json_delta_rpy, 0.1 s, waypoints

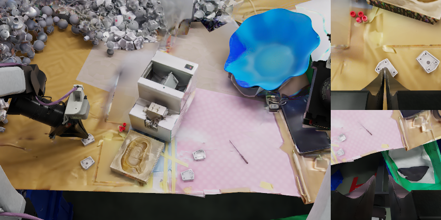R 280 -271 316, 48 1 -87, -1 -100 -1, 19. L 284 214 29, 14 -77 -62, -98 -18 1, 1. Camera -63 -99 802, 52 14 -84, 26 -97 0

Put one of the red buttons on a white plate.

{"right": {"position": {"x": -0.1, "y": -0.1, "z": -0.3}, "rotation": {"roll": -0.4, "pitch": -0.2, "yaw": 0.1}, "grip": 0.23}, "left": {"position": {"x": -0.1, "y": -0.1, "z": 0.0}, "rotation": {"roll": -0.4, "pitch": 0.4, "yaw": -0.2}, "grip": 0.04}}
